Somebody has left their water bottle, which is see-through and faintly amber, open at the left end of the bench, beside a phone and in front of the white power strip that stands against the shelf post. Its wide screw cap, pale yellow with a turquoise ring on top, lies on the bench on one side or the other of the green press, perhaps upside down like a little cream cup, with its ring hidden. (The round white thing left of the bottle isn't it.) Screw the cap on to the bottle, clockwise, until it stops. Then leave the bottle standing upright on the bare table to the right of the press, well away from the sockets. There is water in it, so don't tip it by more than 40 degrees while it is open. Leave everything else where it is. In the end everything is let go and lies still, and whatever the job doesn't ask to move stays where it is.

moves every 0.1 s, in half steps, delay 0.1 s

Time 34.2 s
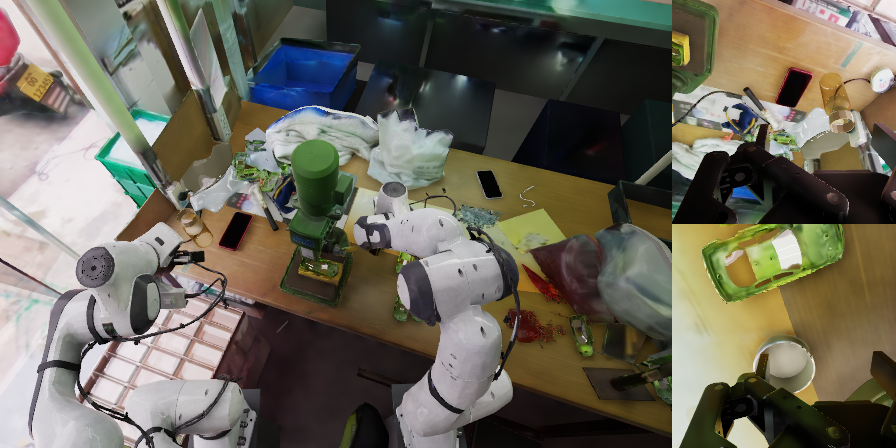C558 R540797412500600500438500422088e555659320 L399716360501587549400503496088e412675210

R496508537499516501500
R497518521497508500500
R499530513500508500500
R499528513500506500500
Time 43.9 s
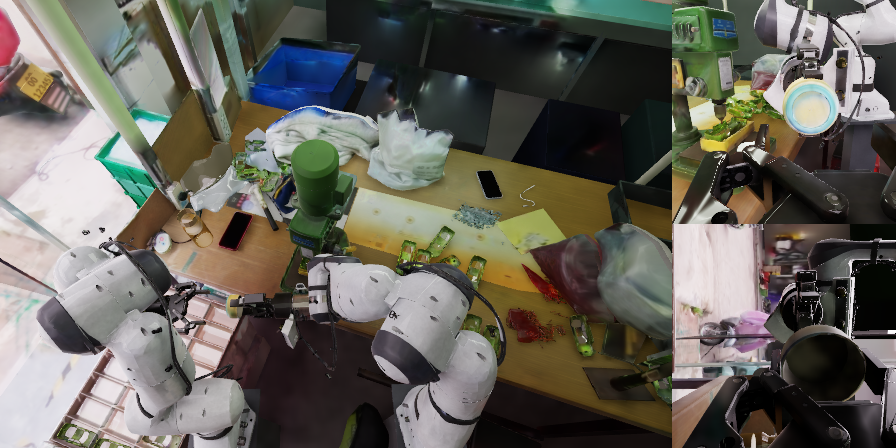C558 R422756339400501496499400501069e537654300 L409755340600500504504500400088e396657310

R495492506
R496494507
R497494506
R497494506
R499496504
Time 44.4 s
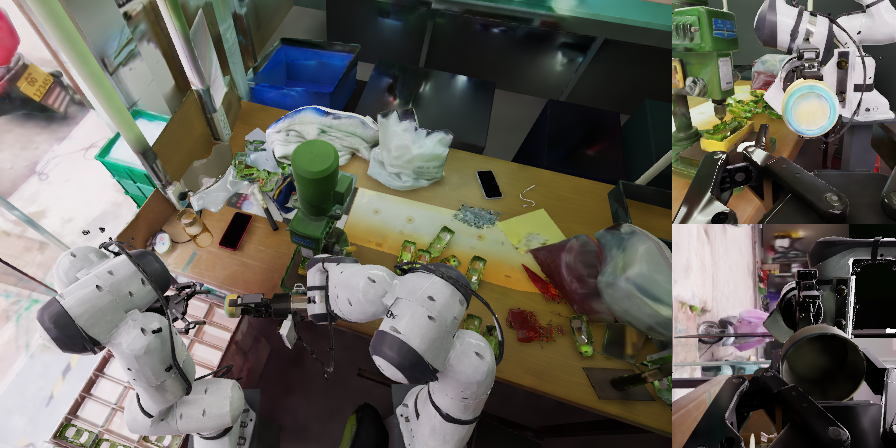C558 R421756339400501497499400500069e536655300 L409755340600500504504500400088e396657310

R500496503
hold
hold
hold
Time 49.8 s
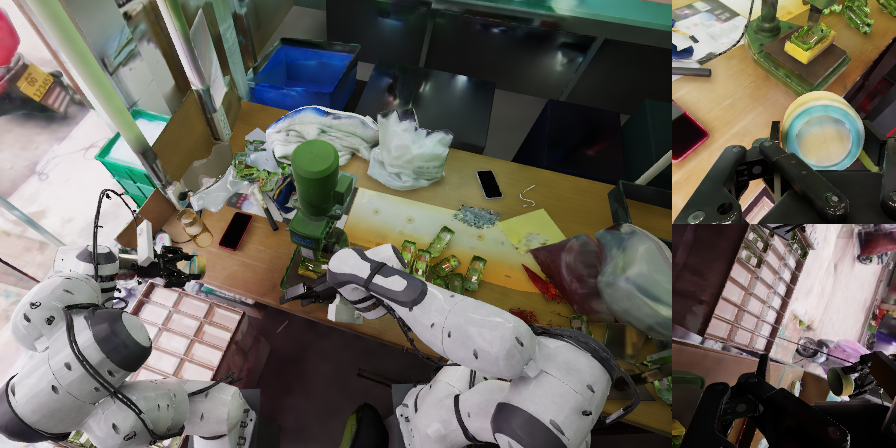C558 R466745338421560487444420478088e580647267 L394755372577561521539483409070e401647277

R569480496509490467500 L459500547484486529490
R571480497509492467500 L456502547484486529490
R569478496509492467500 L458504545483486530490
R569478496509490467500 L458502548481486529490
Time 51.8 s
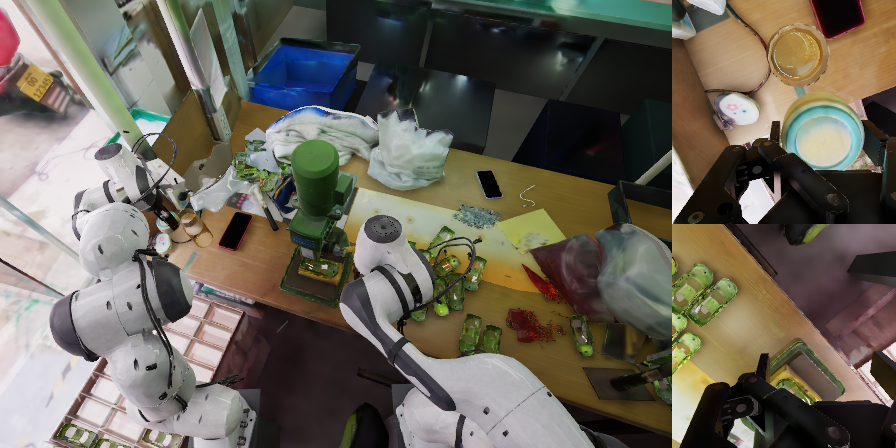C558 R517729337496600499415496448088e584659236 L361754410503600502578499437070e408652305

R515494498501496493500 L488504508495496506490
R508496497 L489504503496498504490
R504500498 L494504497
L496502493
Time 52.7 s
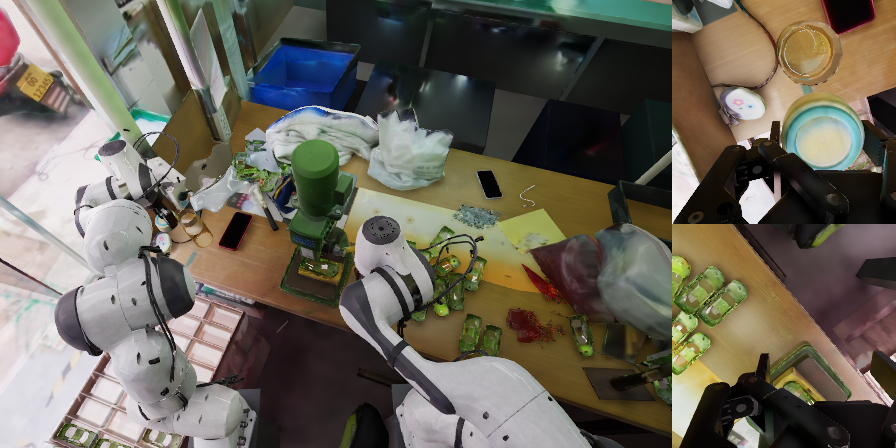C558 R520728337500600500415500447088e584659235 L360755411500600501578500438070e409653307

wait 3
L507502510
L513504521
L527506539
L530506544
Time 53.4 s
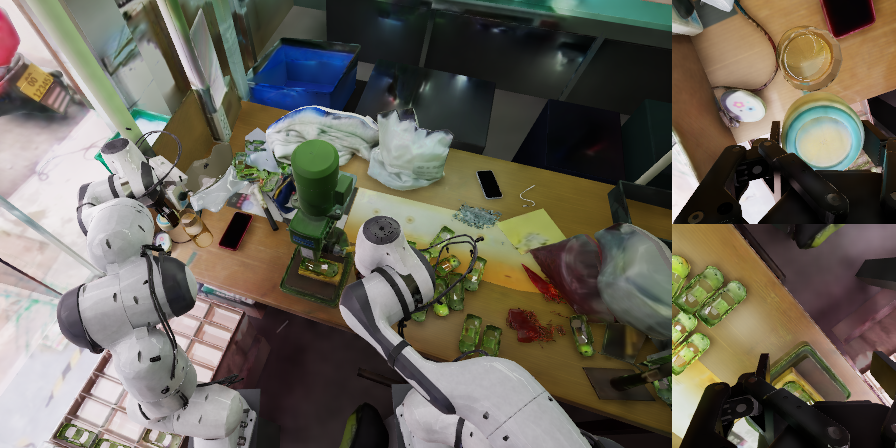C558 R520728336500600500415500447088e584659235 L361755414500600500578500438070e409654308

L524504536
L517506526
L513508521
L515510519
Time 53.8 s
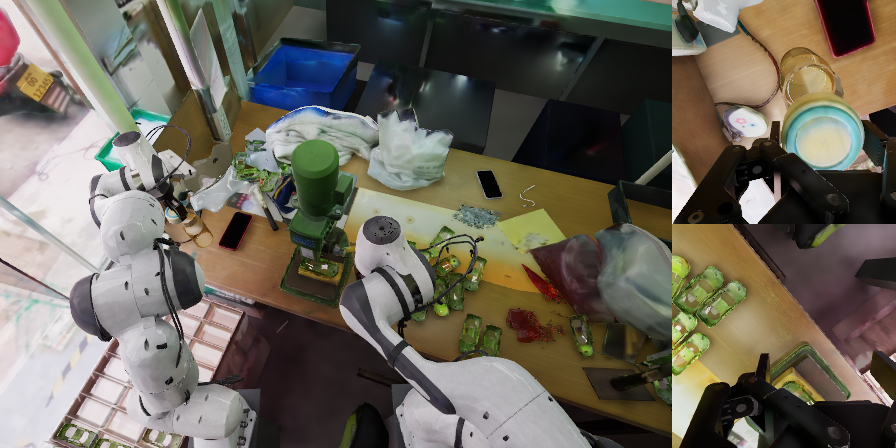C558 R520728336500600500415500447088e584659235 L366756420500600500578500438070e411656313

L512510517
L509506514
L507508510
L504514507
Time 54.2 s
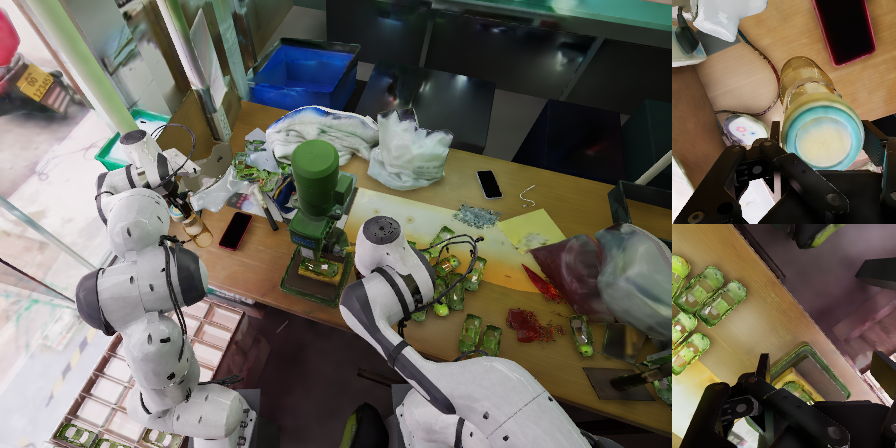C558 R520728336500600500415500447088e584659235 L368758423500600500578500438070e411658316

L504516504
L503514506
L503508503
hold
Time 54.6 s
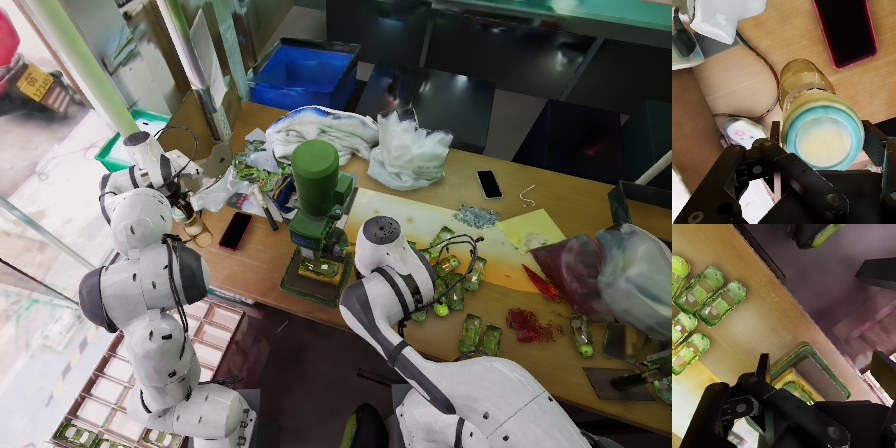C558 R520728336500600500415500447088e584659235 L368760423500600500579500438070e412659317

hold
hold
L502506504
L502512504
L502512504
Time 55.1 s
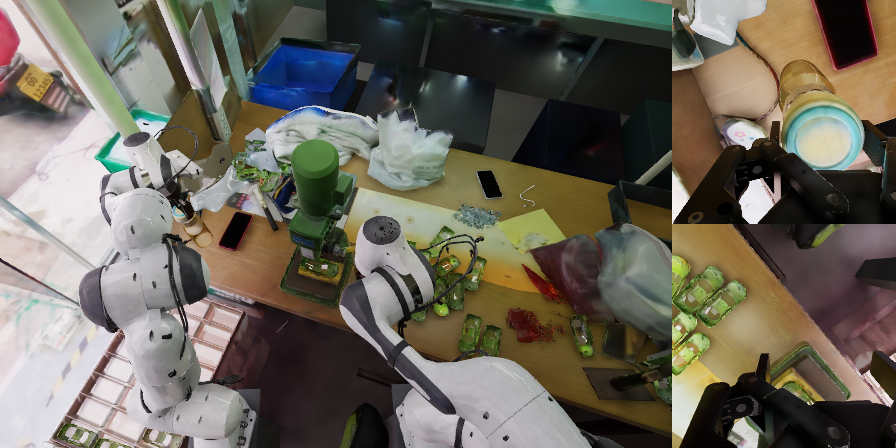C558 R520728336500600500415500447088e584659235 L368761424500600500579500438070e412659317

L501514501
L500512500
L500512500
L501514501
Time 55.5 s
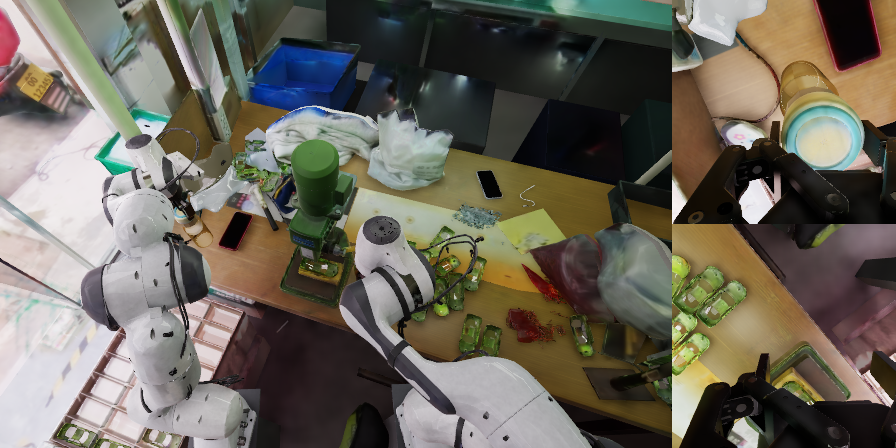C558 R520728336500600500415500447088e584659235 L368763424500600500579500438070e412659318

L501514501
L501512501
L501512501
L501512501
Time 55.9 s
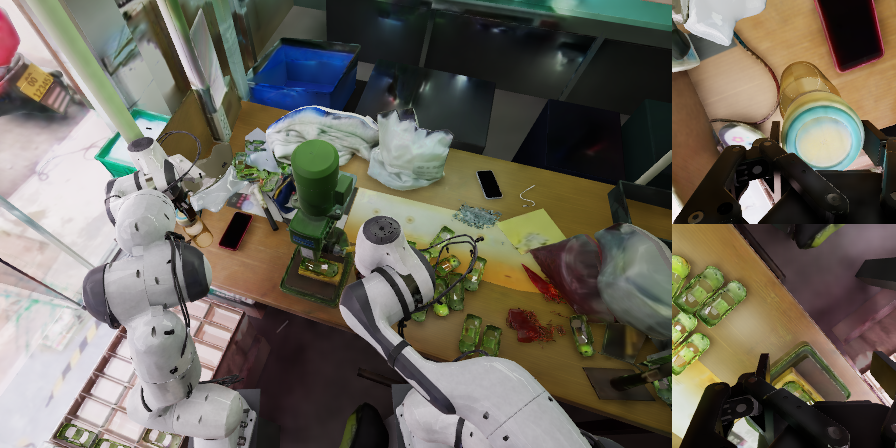C558 R520728336500600500415500447088e584659235 L368766424500600500579500438070e412660319

L501514501
L501514499
L501516499
L501516499
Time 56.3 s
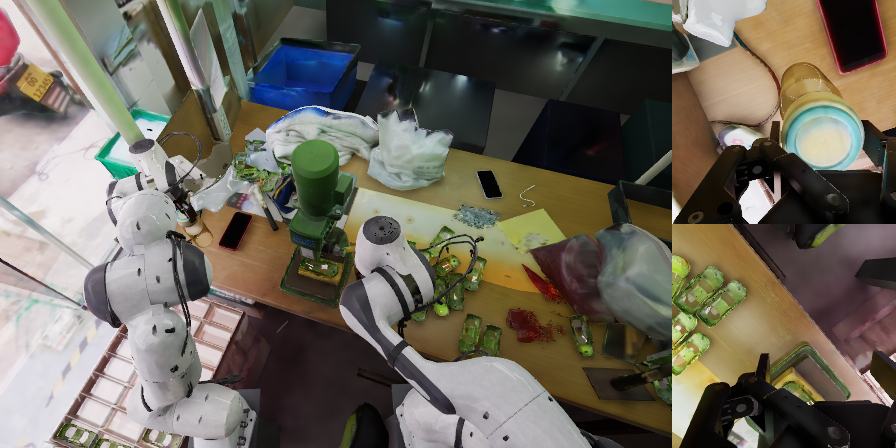C558 R520728336500600500415500447088e584659235 L368767424500600500579500438070e412660319

L500500500
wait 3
L500500500500500500519
L500500500500500500519
L500500500500500500519
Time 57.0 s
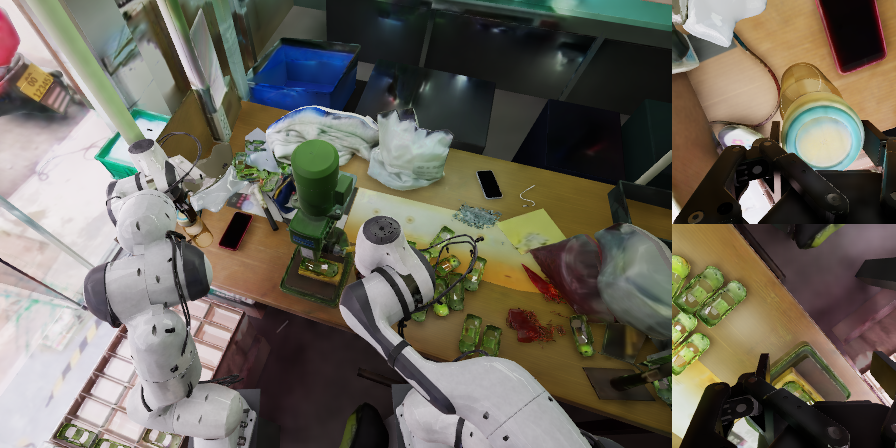C558 R520728336500600500415500447088e584659235 L368767424500600500579500438073e412660319

L500500500500500500511
hold
hold
hold
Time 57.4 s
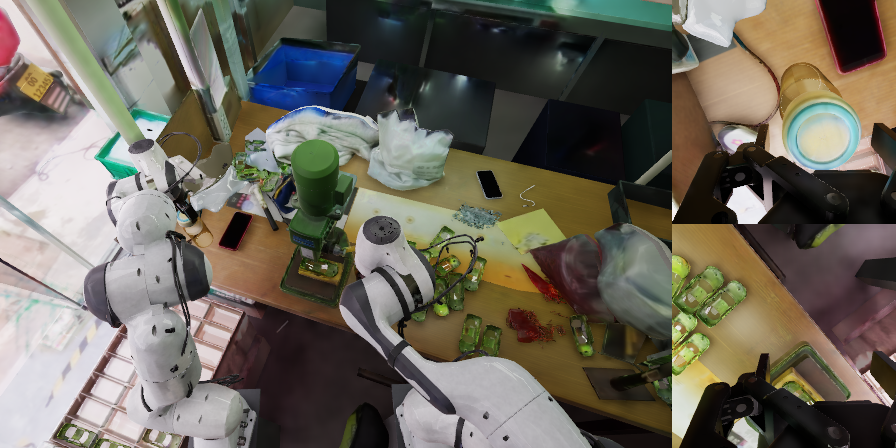C558 R520728336500600500415500447088e584659235 L368767424500600500579500438088e412660319

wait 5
L494498492504500498500
L488498486507500496500
L476492467515500487500
L469488454522500482500
L467492450528500479500
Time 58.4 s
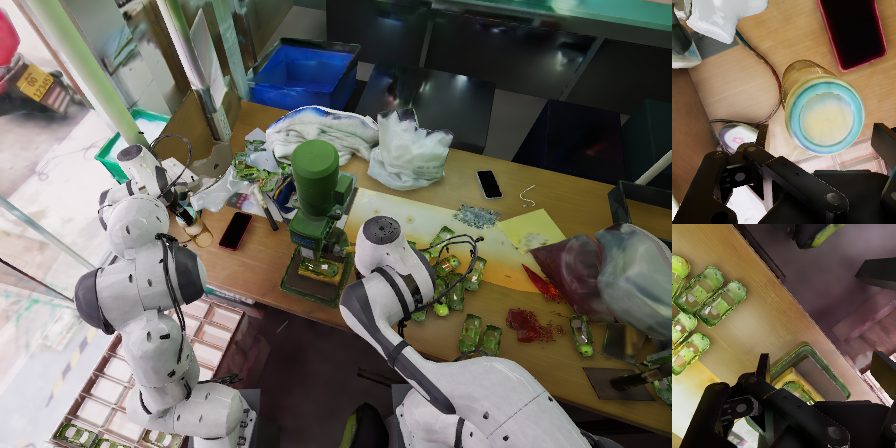C558 R520728336500600500415500447088e584659235 L365766421505600507579500438088e409658315

L476500456528500479500
L488512475530500476500
L492516485532500475500
L494518489532502475500
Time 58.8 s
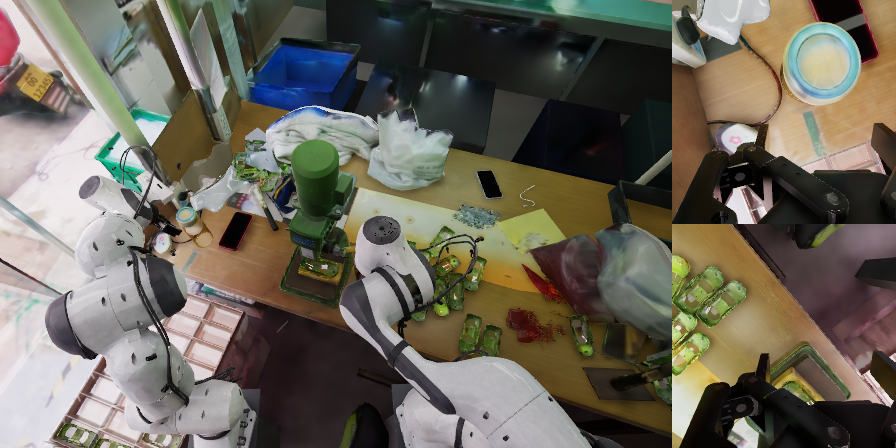C558 R520728336500600500415500447088e584659235 L359766413521594527579500439088e405653306

L495518490532502475500
L497516492534500475500
L495520490534500475500
L494520489532500475500
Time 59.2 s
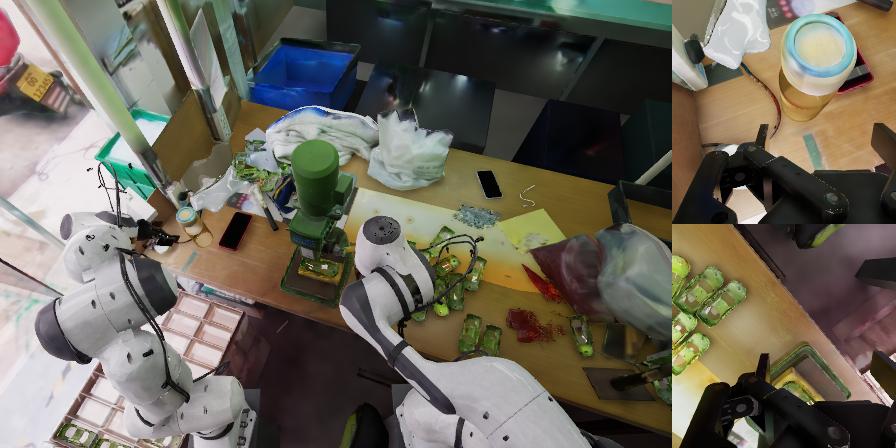C558 R520728336500600500415500447088e584659235 L358770410537580547579500438088e400654305

L494518492532500475500
L491518492533500476500
L493518490533500476500
L494518495532500475500
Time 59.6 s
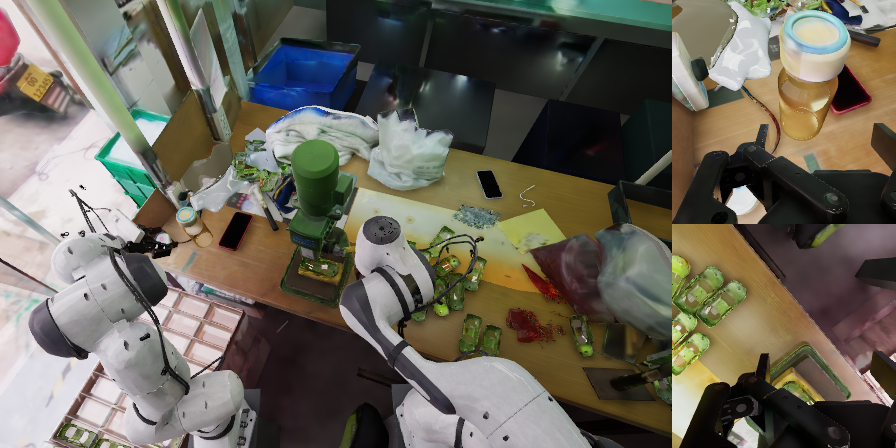C558 R520728336500600500415500447088e584659235 L356774408549560563579500438088e394657309

L497518500532500475500
L505520510530500476500
L509520514528500479500
L506514514521500487500
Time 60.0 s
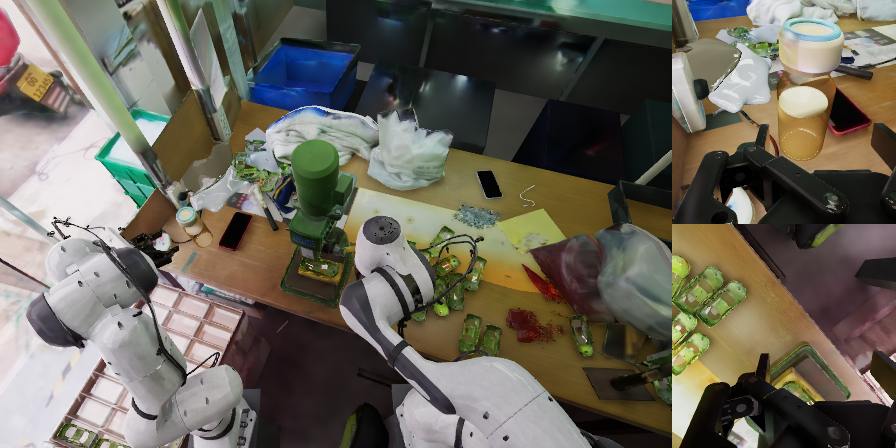C558 R520728336500600500415500447088e584659235 L357777408558535573578499438088e385664315

L505510513515498490500
L505506510512498490500
L507508510514500488500
L504512507515500490500
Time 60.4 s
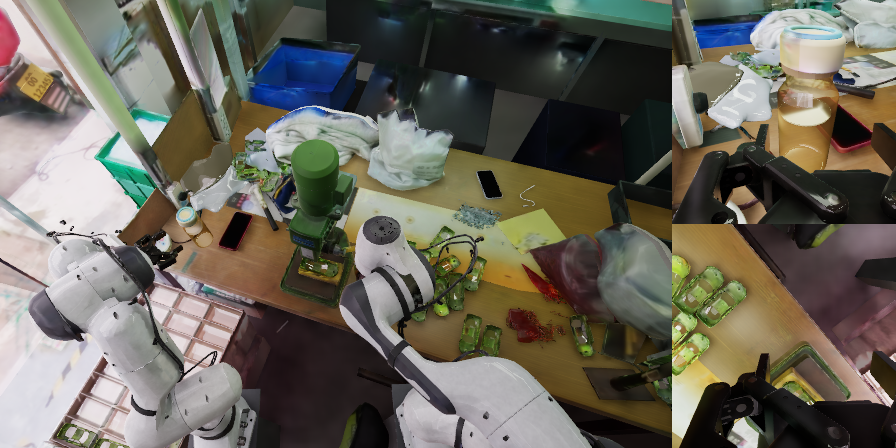C558 R520728336500600500415500447088e584659235 L358780410560522577579499438088e380670319

L500506506508500494500
L502506504507500496500
L503502508508500494500
L503506506508498494500
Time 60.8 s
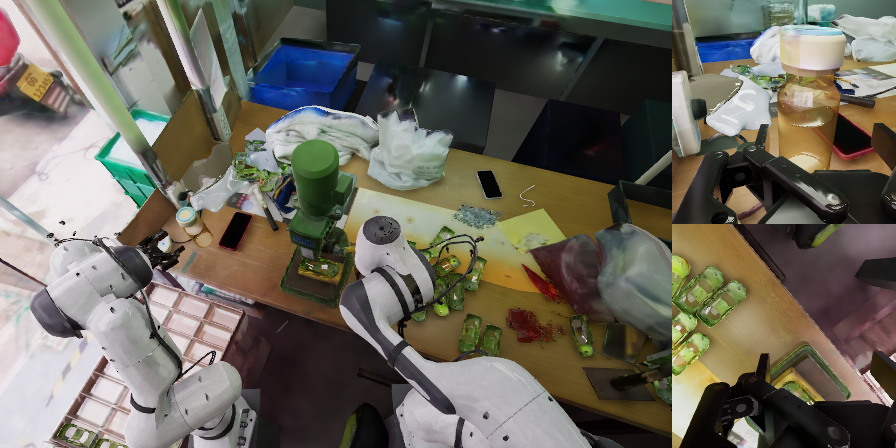C558 R520728336500600500415500447088e584659235 L359781411561513578578500438088e377674321

L500506500
L500496500
L500494500
hold
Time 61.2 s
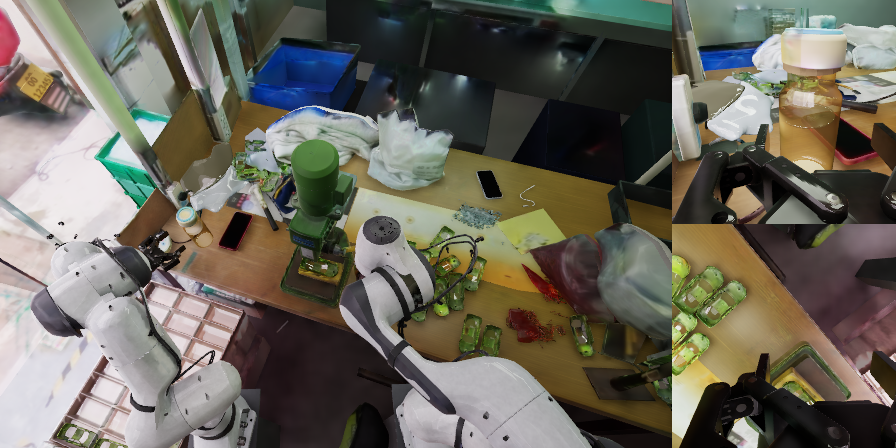C558 R520728336500600500415500447088e584659235 L359781412561510579579500439088e375676322

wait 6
L506504508
L510506515
L522510532
L528512543
L534512548
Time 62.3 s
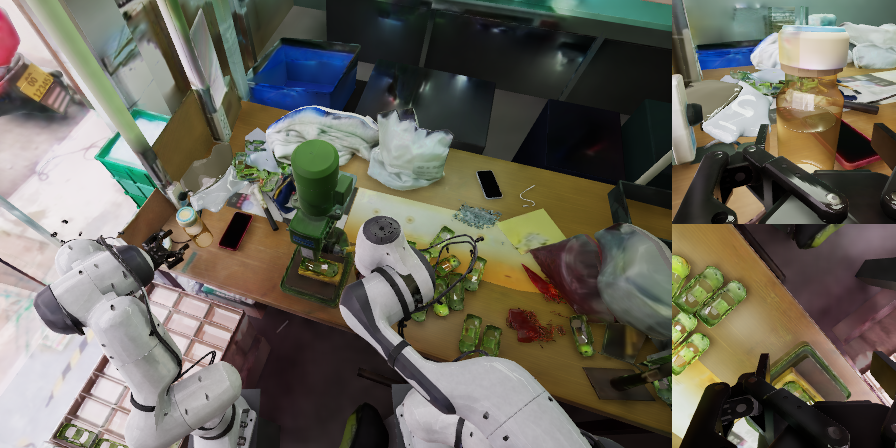C558 R520728336500600500415500447088e584659235 L363783416561510578579500438088e377676324

L528510543
L517506529
L511504524
L512504522
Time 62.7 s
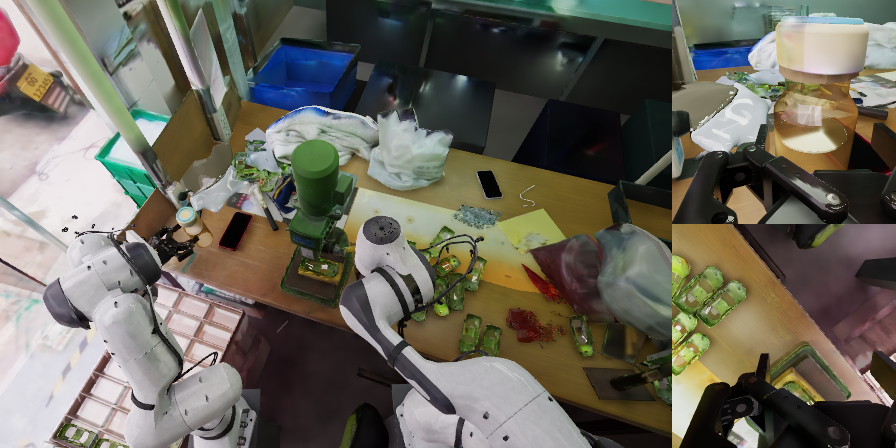C558 R520728336500600500415500447088e584659235 L368784423561510578579500438088e379677326

L514504524
L512506519
L506504514
L502504510
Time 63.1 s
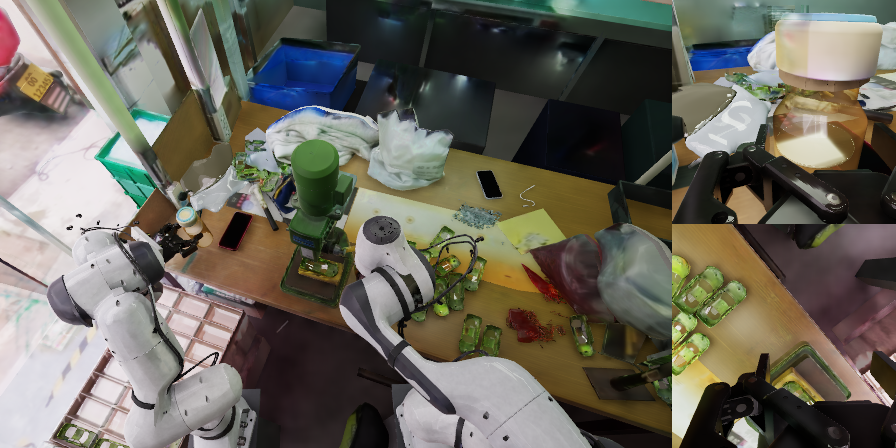C558 R520728336500600500415500447088e584659235 L371784426561511578579500438088e380678328

L503502511
L506502514
L510504515
L506504511
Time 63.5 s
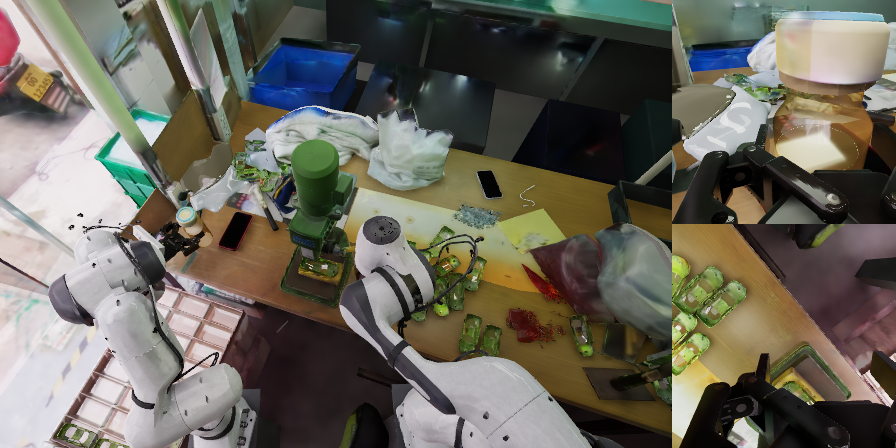C558 R520728336500600500415500447088e584659235 L372784428561510578579500438088e380678328

L500504506500500500460
L497502503500500500460
L497502503500500500460
L499502501500500500460
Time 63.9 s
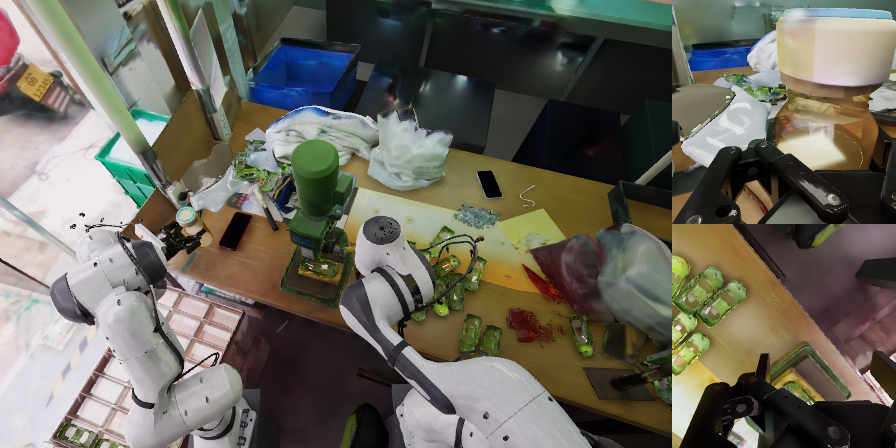C558 R520728336500600500415500447088e584659235 L373785429561511578579500439074e381678328

L500502500500500500460
L500502500500500500460
L500502500500500500460
hold
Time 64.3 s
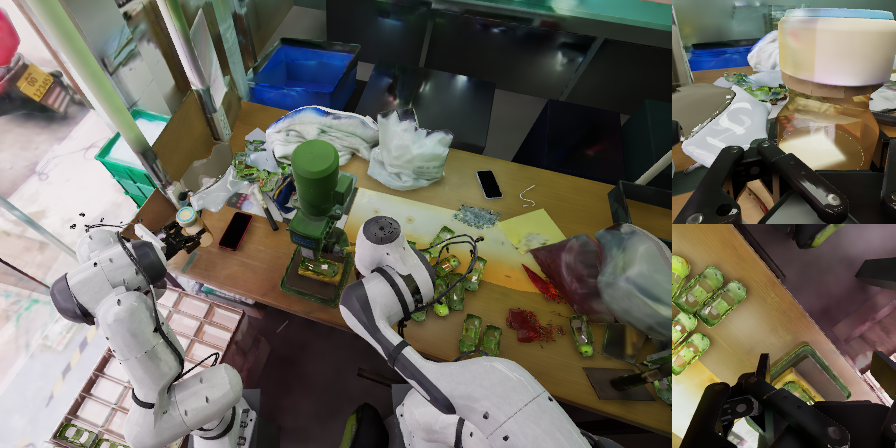C558 R520728336500600500415500447088e584659235 L373785429561511578579500439072e381678328

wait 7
L499490501
L499476501
L499448501
L499422501
L501428499
L501450499
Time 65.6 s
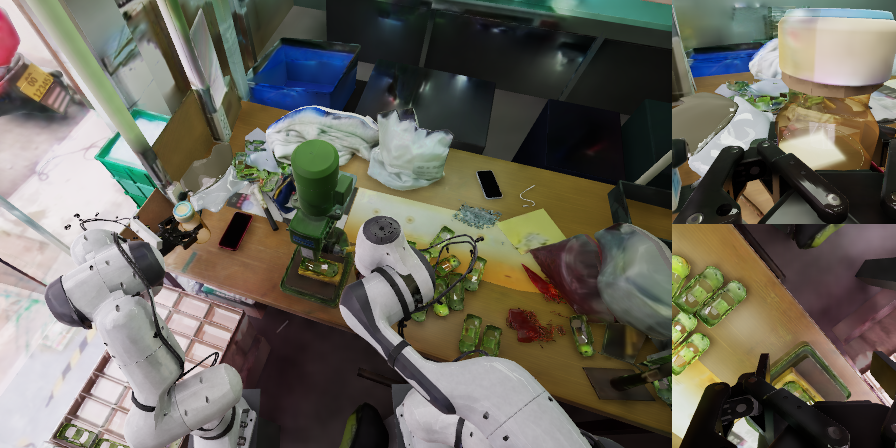C558 R520728336500600500415500447088e584659235 L372776429561511578579500439072e382674325

L501476499
L500482500
L500486500
L500486500
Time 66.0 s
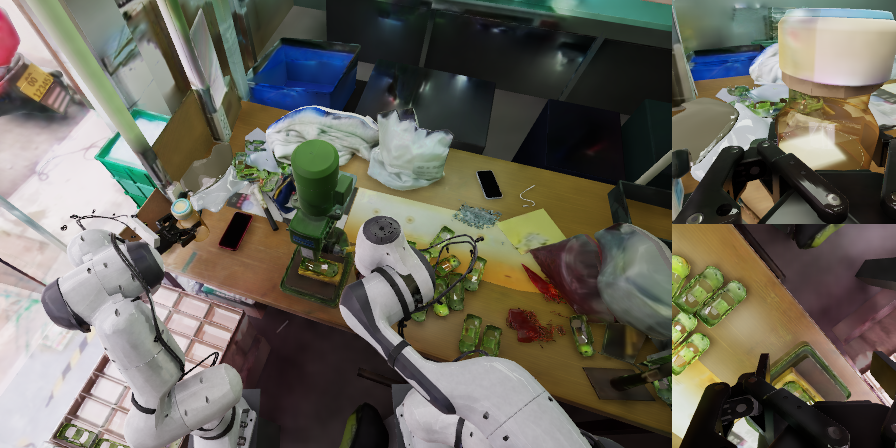C558 R520728336500600500415500447088e584659235 L372773429561511578579500439072e384671323

L500486500
L500486500
L500490500
L500496500
hold
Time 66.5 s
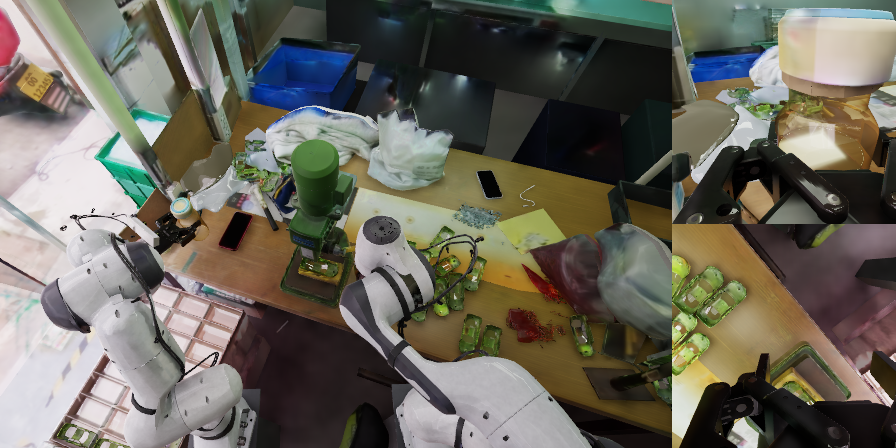C558 R520728336500600500415500447088e584659235 L372772429561511578579500439072e384670323

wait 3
R501500501 L505500494500502500490
R502500504500496500500 L511500488500504500490
R502500504 L525500474500508500490
R502500504500496500500 L533498465500510500490
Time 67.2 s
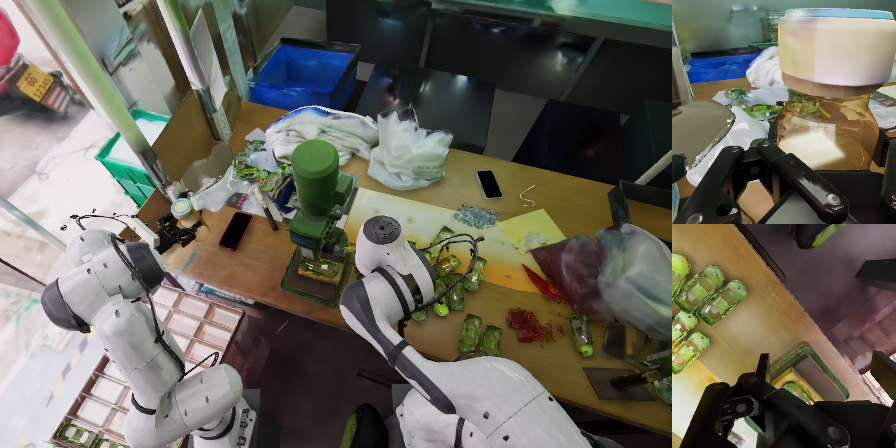C558 R520728337500600500416500445088e584659235 L374772428563511577578500437072e384670322

R500500506500494500500 L544498453500514500490
R502502507500492500500 L546500447500516500490
R502502510499490499500 L549500444500516500490
R502502510499488499500 L548498446501514501490
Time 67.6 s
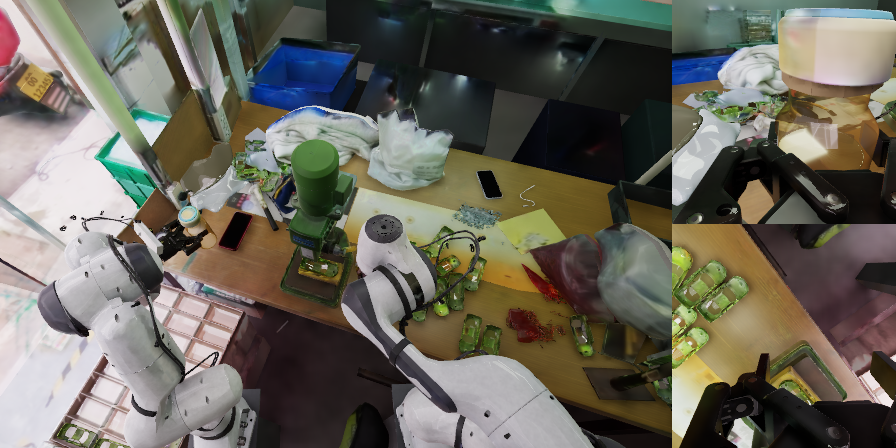C558 R520728337500600500419500442088e584659235 L383772419570510571571499430072e385668320

R500502511500488500500 L549498447501516501490
R500502511500488500500 L550498446500516500490
R502502510500488500500 L548500446500516500490
R502502513500488500500 L549498444500514500490
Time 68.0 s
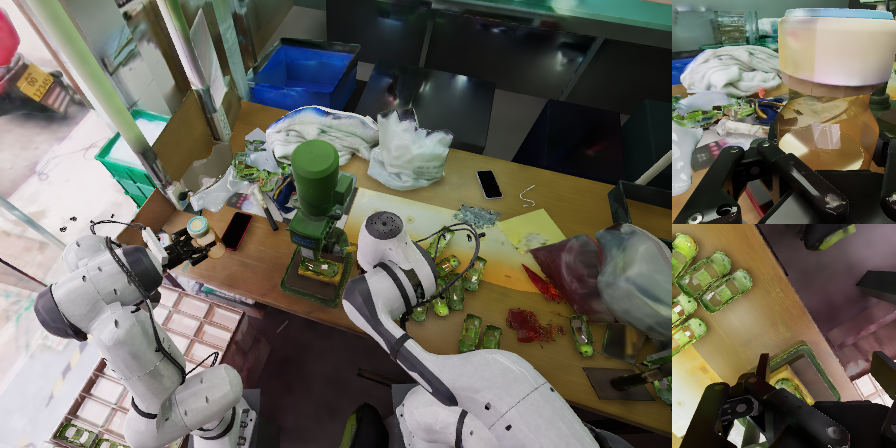C558 R521728339500600500424500435088e584658237 L393771408577510563563499422072e387665317

R502500513500486500500 L550498446500516500490
R502502513500486500500 L549498447501516501490
R502502513500486500500 L548500446501516501490
R502502513500486500500 L548498446500514500490
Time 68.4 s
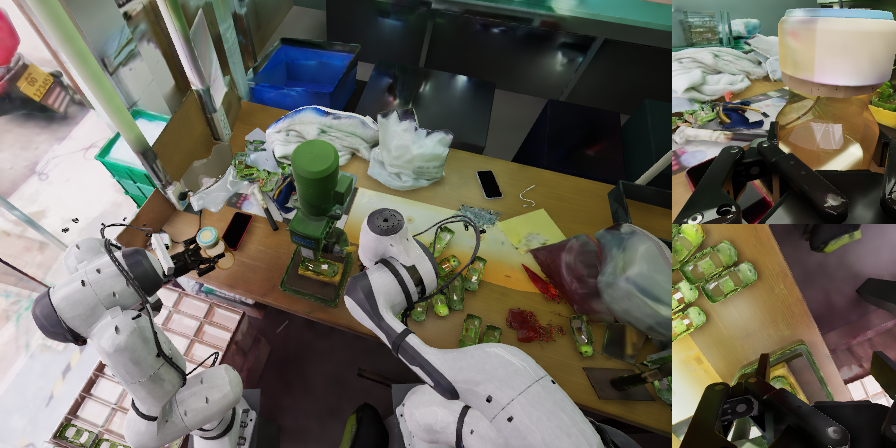C558 R522728342500600500432500427088e585657239 L404771396584510553553500415072e389662314

R500502511499486499500 L549498444500516500490
R500502511499486499500 L549498447501516501490
R502502513500486500500 L549500447501516501490
R503502514500486500500 L550500446500514500490
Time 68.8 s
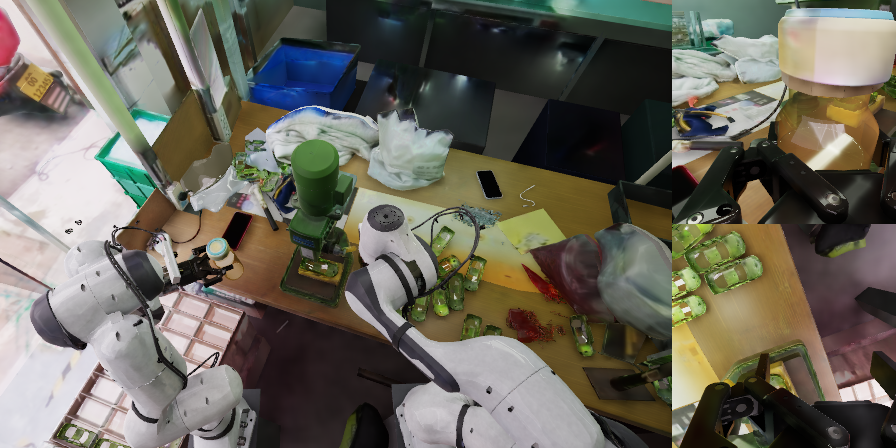C558 R522729344500600500439500421088e585656241 L413771387589510544545500411072e391660312

R502502513500486500500 L552498447500516500490
R502504513499486499500 L551498449500516500490
R502502513500486500500 L554498454500516500490
R502502513500486500500 L556498457501516501490
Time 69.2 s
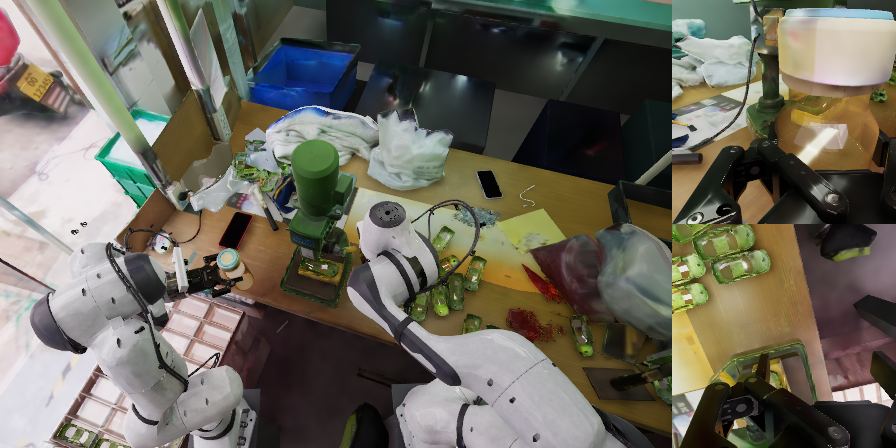C558 R523729346500600500447500415088e585655243 L423771377593510535535499406072e394658310

R502500513500486500500 L562498462501518501490
R502502513499486499500 L562500465500516500490
R502502513500486500500 L562502465500516500490
R502502513500486500500 L562502465501516501490
